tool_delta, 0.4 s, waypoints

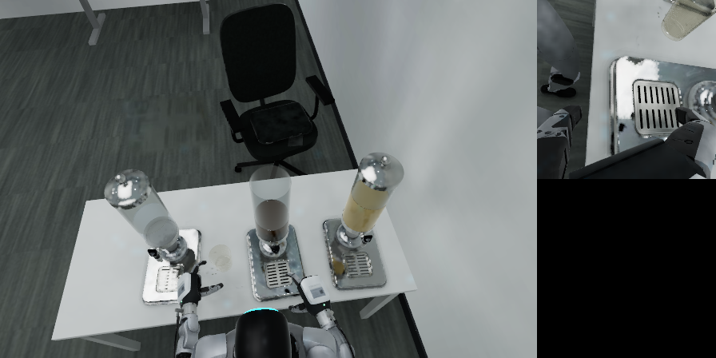R 47 1127 281, -61 77 20, -10 -32 94, 96, tips 12 79 173, 12 196 176, -1 112 105, -22 117 102, -41 127 102. L -251 1157 353, 73 41 55, -60 -1 80, 96, tips 13 82 167, 16 200 176, 17 112 102, 38 117 97, 57 126 94. Camera 1242, -2 83 56, 100 3 0

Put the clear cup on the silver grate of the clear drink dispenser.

R500500500 L494536508495494494500
